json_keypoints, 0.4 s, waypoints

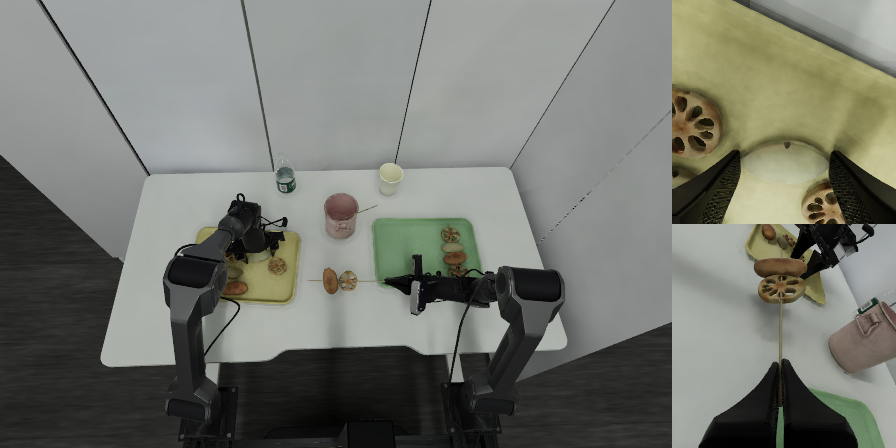R 294 -135 66, 31 86 -40, 81 -2 59, 1. L 399 223 15, -2 0 -100, 30 -96 0, 68. Camera -96 30 1034, 50 -2 -86, -2 -100 2
{"right": {"points": [256.9, -239.0, 113.9, 285.6, -135.1, 60.1, 302.5, -135.5, 72.5]}, "left": {"points": [401.3, 222.8, 134.7, 412.3, 180.5, 14.5, 386.2, 264.9, 14.9]}}

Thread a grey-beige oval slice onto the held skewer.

{"right": {"points": [256.5, -238.6, 113.5, 285.3, -134.6, 60.1, 301.4, -134.9, 72.0]}, "left": {"points": [401.7, 222.5, 138.6, 411.6, 182.9, 18.3, 386.9, 262.6, 18.9]}}
